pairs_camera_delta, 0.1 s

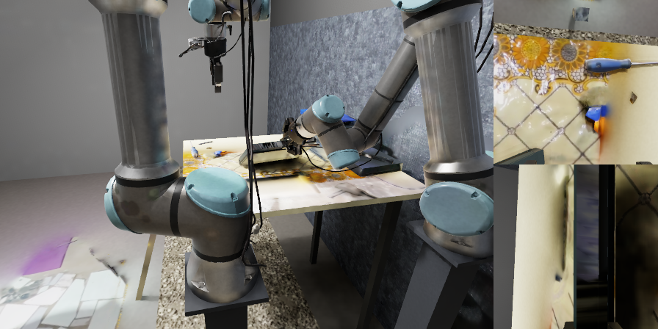R 138 -78 999, -26 23 94, 19 96 -18, 24. L -111 -283 1007, -4 81 58, -23 -57 79, 72. Camera 462, 0 -91 -41

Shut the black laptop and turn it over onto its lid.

R: position x=+5 y=+23 z=-5 rotation rx=+5.6 ry=-0.8 rz=+1.7 grip=-24 | L: position x=+0 y=+0 z=+0 rotation rx=-0.1 ry=+0.0 rz=+0.0 grip=+1
